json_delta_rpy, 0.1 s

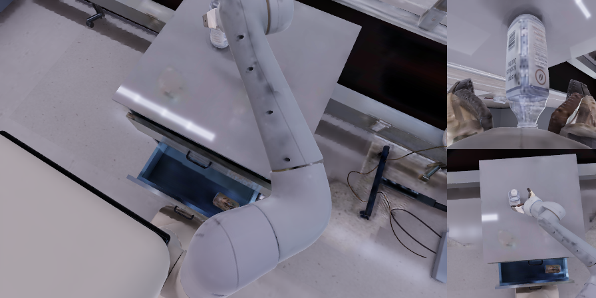R 662 117 133, 51 50 -71, -70 72 0, 112. Camera 192 -141 657, 25 14 -96, 50 -87 0

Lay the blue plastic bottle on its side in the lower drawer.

{"arm": {"position": {"x": 4.4, "y": 4.5, "z": -6.9}, "grip": 0.69}}
